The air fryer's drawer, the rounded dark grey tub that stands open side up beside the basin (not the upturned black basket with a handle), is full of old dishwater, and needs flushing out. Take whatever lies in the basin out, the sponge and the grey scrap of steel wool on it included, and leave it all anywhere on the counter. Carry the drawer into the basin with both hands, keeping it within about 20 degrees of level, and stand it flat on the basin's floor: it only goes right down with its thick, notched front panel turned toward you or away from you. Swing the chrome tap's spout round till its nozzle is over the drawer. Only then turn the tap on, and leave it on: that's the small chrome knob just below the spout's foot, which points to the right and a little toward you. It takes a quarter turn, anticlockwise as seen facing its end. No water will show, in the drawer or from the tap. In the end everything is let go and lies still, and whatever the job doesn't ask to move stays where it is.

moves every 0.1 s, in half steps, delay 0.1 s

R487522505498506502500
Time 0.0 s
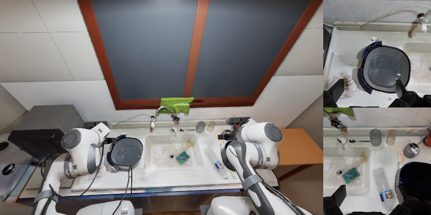C546 R597691364496588548600502505088e590647213 L417691357497587549600500506088e443646207

R475544512494512501500
R460566518492518503500
R451578527489520505500
R447584529489522505500
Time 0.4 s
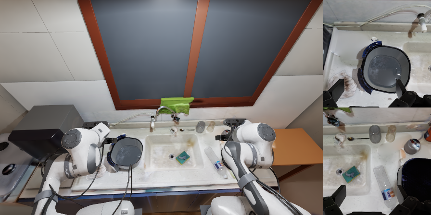C546 R594698365498589545600503499088e589644216 L417691357497587549600500506088e443646207

R461560524493518505500
R461560524493518505500
R457562526493520507500
R451572527493522507500
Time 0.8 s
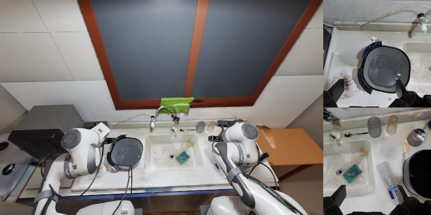C546 R588708368500592540599504490088e587638222 L417691357497587549600500506088e443646207

R459558524493518505500
R457562524493518505500
R455566526493520505500
R449574527491522507500
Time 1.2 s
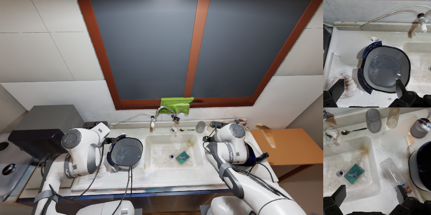C546 R582718371502593536598505481088e585633230 L417691357497587549600500506088e443646207

R460560522493518505500
R459562524491518505500
R459564528491520507500
R453572532491524507500
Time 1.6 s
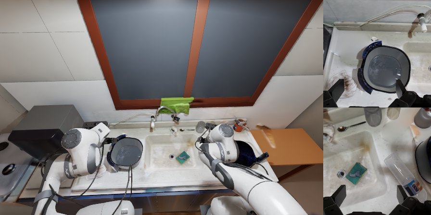C546 R576728372503595531596506472088e583627240 L417691357497587549600500506088e443646207

R463554531493518505500
R461558532491520505500
R459562534491522507500
R454570538489526507500
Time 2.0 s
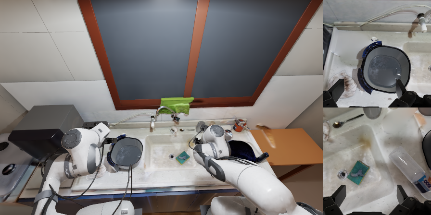C546 R571738374504596527593506464088e581623252 L417691357497587549600500506088e443646207

R463556533491520507500
R461560534489522507500
R460564536489524507500
R454574538489526507500
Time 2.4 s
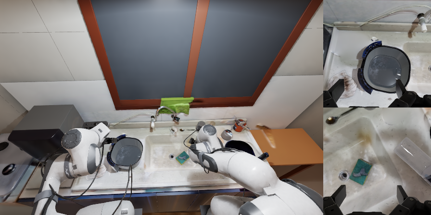C546 R566746376504597522589506455088e580620263 L417691357497587549600500506088e443646207

R464558535491520505500
R464564535491520505500
R464570537491520505500
R460580536489522505500
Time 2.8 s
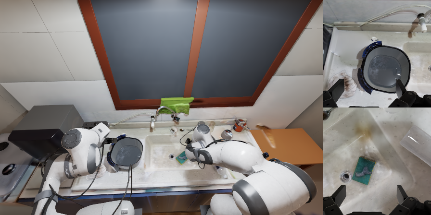C546 R560757379504599516583505445088e580620280 L417691357497587549600500506088e443646207

R465562531491518505500
R465568533491516505500
R465572533493516505500
R463582535493518505500
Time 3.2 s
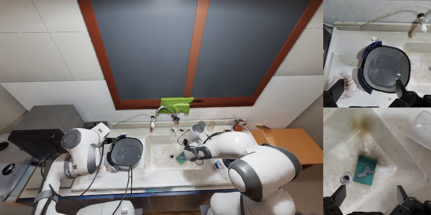C546 R556767381504599511579503438088e582622295 L417691357497587549600500506088e443646207

R469566529495514506500
R473574528493516505500
R477580528493520505500
R473590528491522505500
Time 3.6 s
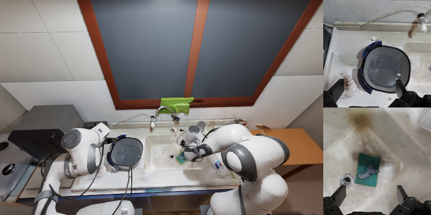C546 R552778383503600507573503432088e586627309 L417691357497587549600500506088e443646207

R478572524494516503500
R478574522494514503500
R482568524496514504500
R486566523498514502500
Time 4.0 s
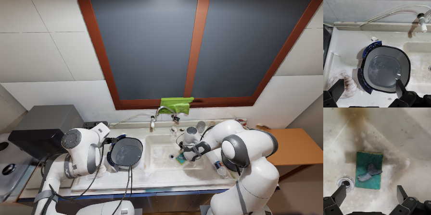C546 R549789384501600501568501427088e587633321 L417691357497587549600500506088e443646207

R488560521498512502500
R490552519498510500500
R492534519500508500500
R494528520
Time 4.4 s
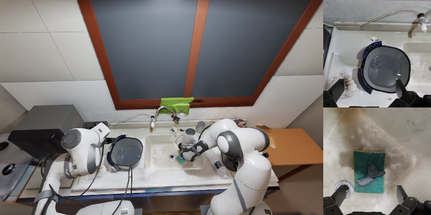C546 R548797384499600498564499423088e586638327 L417691357497587549600500506088e443646207

R498522518
R500522516
R501522514
R501522514
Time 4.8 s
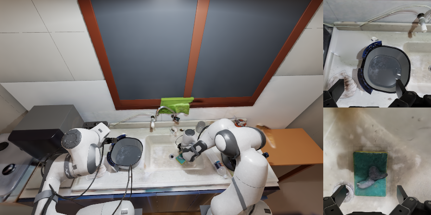C546 R547800385499600498563499423088e585641330 L417691357497587549600500506088e443646207

R499522514
R499518514
R499512514
R501506514
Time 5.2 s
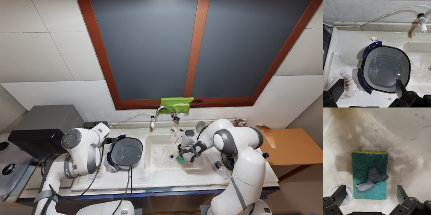C546 R547803385499600498563499423088e585643332 L417691357497587549600500506088e443646207

R501502514
R503500512
R501500510
R499500506
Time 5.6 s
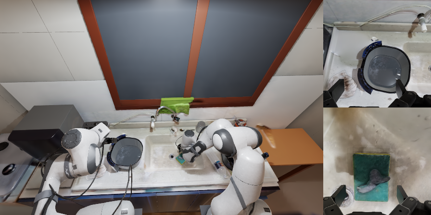C546 R547803386500600500563500422088e584643333 L417691357497587549600500506088e443646207

hold
hold
hold
hold
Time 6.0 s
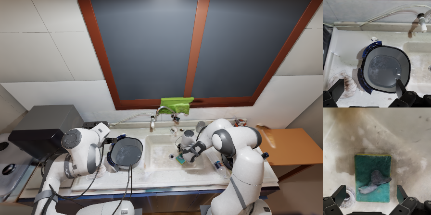C546 R547803387500600500563500422088e583644333 L417691357497587549600500506088e443646207

hold
R493524493
R485548487500502500500
R483562484
R483568484
R487564493
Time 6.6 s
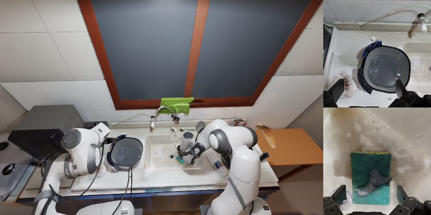C546 R545810384500600500562500422088e580647336 L417691357497587549600500506088e443646207

R494556501
R497538506
R499520506
R499508506500502500460
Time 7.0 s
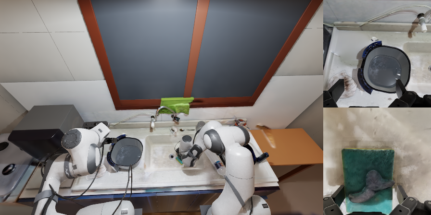C546 R545817384500600500562500422088e577652340 L417691357497587549600500506088e443646207

R498500504500502500460
R498496504500502500460
R500498500500500500460
R500498500500500500460
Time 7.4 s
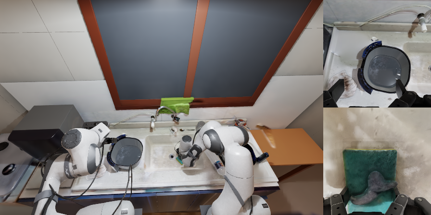C546 R545817384500600500562500421071e577653340 L417691357497587549600500506088e443646207

R500498500500500500460
R500498500500500500460
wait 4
R500472500500506500490
R500446500498510500490
R500404498496516500490
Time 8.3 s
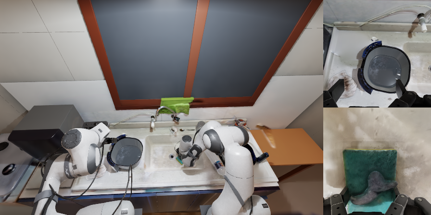C546 R544816385499600501561501421071e578651339 L417691357497587549600500506088e443646207

R503372490494522497490
R506350475492526497490
R508340457492526495490
R503350428490528495490
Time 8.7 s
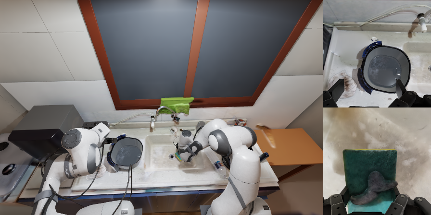C546 R542799388499600500550500413071e580642330 L417691357497587549600500506088e443646207

R495362403490528495490
R492394391490526495490
R492424393492522495490
R499448405492518495490
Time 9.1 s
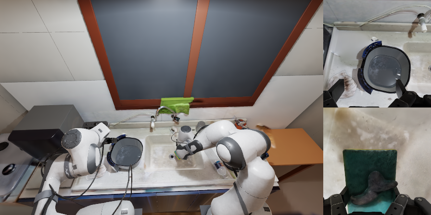C546 R537782378500600497539498408071e580630315 L417691357497587549600500506088e443646207

R504464420494514497490
R506474436494512497490
R505478446494510497490
R503482452494508497490
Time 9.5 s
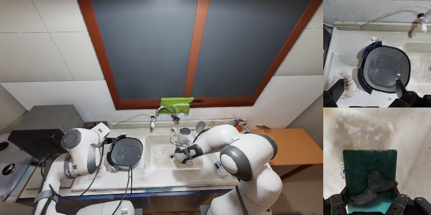C546 R536779370500600496534496406071e579626307 L417691357497587549600500506088e443646207

R502484456496508498490
R500484458496506498490
R500484460496506498490
R500484460496506498490
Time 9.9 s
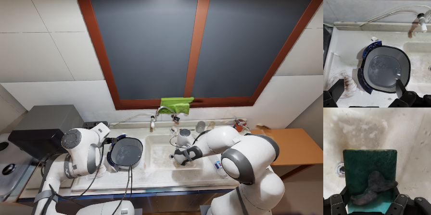C546 R535778367500600496531496405071e579625304 L417691357497587549600500506088e443646207

R502484462496506498490
R503486466496504498490
R507488473
R506490476
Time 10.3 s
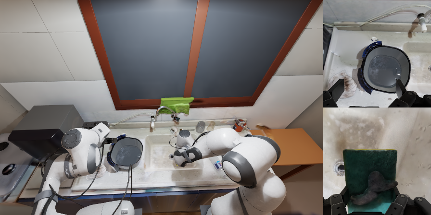C546 R534777365500600496530496405071e578624303 L417691357497587549600500506088e443646207

R508492477
R506492478
R506492478
R506492482
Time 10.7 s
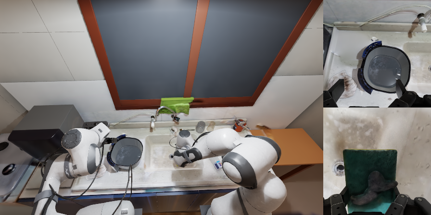C546 R535777364500600495529495404071e578624301 L417691357497587549600500506088e443646207

R505494488
R505496494
hold
hold
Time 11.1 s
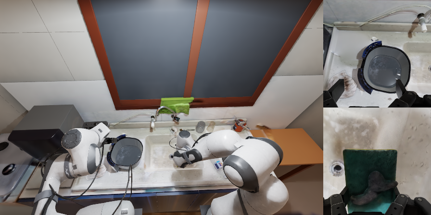C546 R535775362501600494528494404071e578623299 L417691357497587549600500506088e443646207

hold
hold
hold
hold
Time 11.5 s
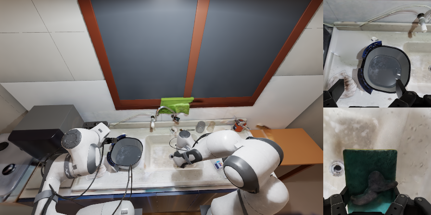C546 R535775362501600494529494404071e578623299 L417691357497587549600500506088e443646207

hold
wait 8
R498500502
R498500504
R498500504
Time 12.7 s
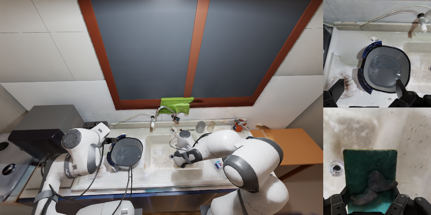C546 R536776362501600494529494405071e578623299 L417691357497587549600500506088e443646207

R486500477500506500490
R475500449498512500490
R465502422498518500490
R463502404498524496490
R469500405501524494490
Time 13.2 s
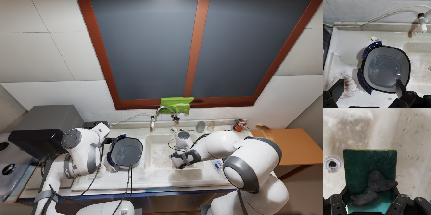C546 R530777355499600490524491403071e577623298 L417691357497587549600500506088e443646207

R478508415503526494490
R487516428505526494490
R492522441504526496490
R498518458504520496490
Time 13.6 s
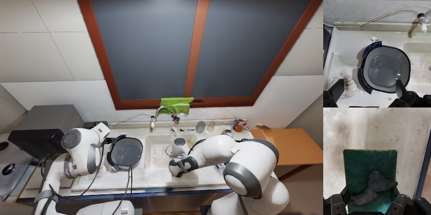C546 R526779344500599488514488402071e575623296 L417691357497587549600500506088e443646207

R499524474504516498490
R499528486504514498490
R501532492504512498490
R503532494504510498490
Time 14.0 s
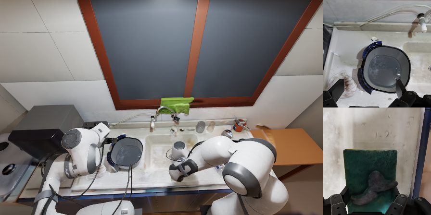C546 R525782341500599488508488401071e574624298 L417691357497587549600500506088e443646207

R504528496504508498490
R502526496504506498490
R502524498504504498490
R500522498
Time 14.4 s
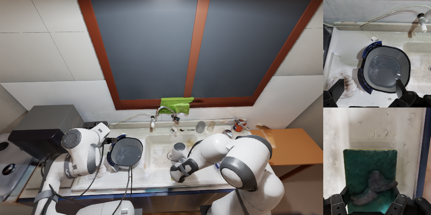C546 R526786341500599488506488401071e574625302 L417691357497587549600500506088e443646207

R500522498
R498516500
R498510500
R498506502504502498518
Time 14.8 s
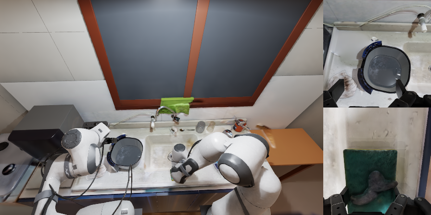C546 R526788340500599487506487401071e574626305 L417691357497587549600500506088e443646207

R498502504506502499518
R498502504506502499518
R498502502506502499517
R498502500504504498510
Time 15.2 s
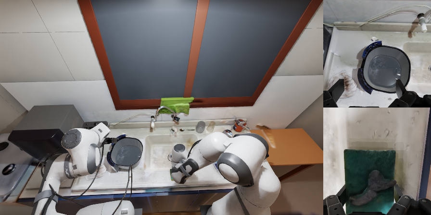C546 R526788341500599489506489401087e573626305 L417691357497587549600500506088e443646207

hold
hold
R504502498
R504502498
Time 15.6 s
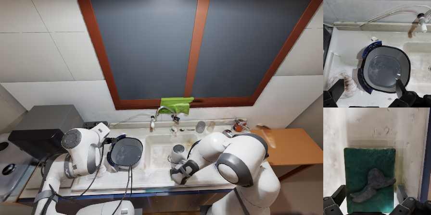C546 R525788341501599490504490401088e573626305 L417691357497587549600500506088e443646207

R504500498
hold
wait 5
R500474502 L495522514496504502478
R500450504 L489542527490508501478
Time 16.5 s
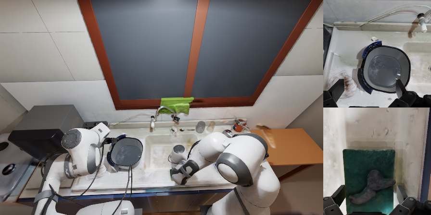C546 R526788341501599490504490401088e573626303 L417691357497587549600500506086e443645209

R495422508 L484562541486514503481
R497400510 L481574550482518502492
R497394510 L481574552482518504500
R477398514500486498460 L481570554482518504500
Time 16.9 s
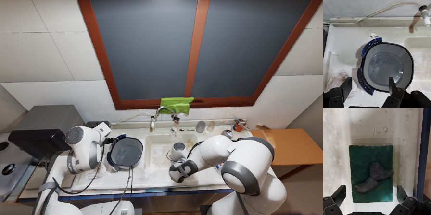C546 R524779342500600491502491400088e574623295 L415701361499590543600500501067e441638216

R456408516500476500460 L480566556482518504500
R440420514498470502462 L480560556482518504500
R424432513496468502472 L478560556482518504500
R412442512496466502481 L478560558482518504500
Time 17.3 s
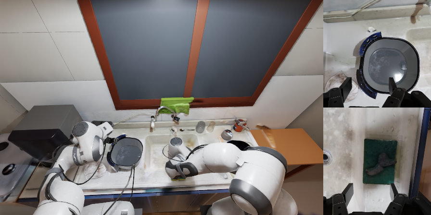C546 R518767346501600494513494401058e575621285 L413712367501594535600501494067e437629229

R406446513496466502491 L476562558482518504500
R404452515496464502500 L476564558481520506500
R402458517494464499500 L474566560481520506500
R402464517494464499500 L474566560481520506500
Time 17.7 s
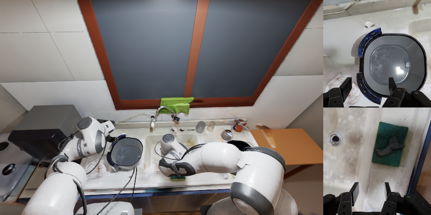C546 R507760348500600497526497403049e574621285 L411720373502596528599502487067e434623242

R398470518494464499500 L474566560481518506500
R396474516492464499500 L476566560482518504500
R394476516492464499500 L476566560482518504500
R392480516492462499500 L476568562482518504500
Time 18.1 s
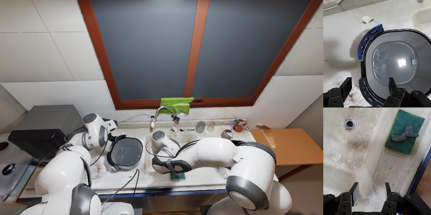C546 R492755352501600499542499409049e571623292 L408732380501598517598502478067e431620261

R390484515494462499500 L478568562484518502500
R392488514494462499500 L480568562484518502500
R392492514494462499500 L482566561484518500500
R392496514494462499500 L482564559484516500500
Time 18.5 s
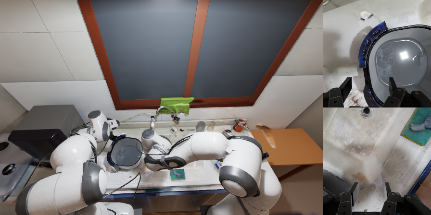C546 R479752354500600501555501417049e568626299 L405740386500599510596502471067e431620276

R398498514494464497500 L485558553486516501500
R420500512492472497500 L488544543488512501500
R433502512492476497500 L491530533490510499500
R445504513494478497500 L494520525492508499500
